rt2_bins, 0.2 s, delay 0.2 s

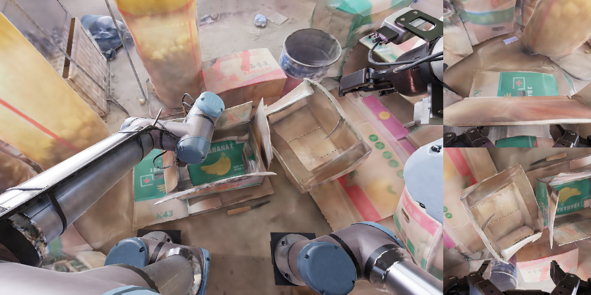R 374 -305 616, 48 2 -88, 0 100 2, 88. L 352 200 292, -12 52 -85, 98 22 0, 88. Camera 75 0 941, 43 2 -90, 2 -100 -2

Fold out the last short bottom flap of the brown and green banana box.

0 128 128 128 128 128 128 0 135 105 139 121 126 128 0
